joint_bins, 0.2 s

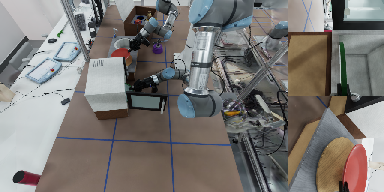R joints 24 -42 84 -54 71 -48, 545 85 195, 66 38 -65, 58 28 76, 5. L joints -17 -98 -105 -54 -21 -235, 504 464 154, 88 48 0, 0 0 100, 10. Camera 380 1125 1014, 2 -57 -82, -100 -4 0

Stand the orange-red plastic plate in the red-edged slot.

134 106 163 119 144 173 0 128 128 128 128 128 128 1
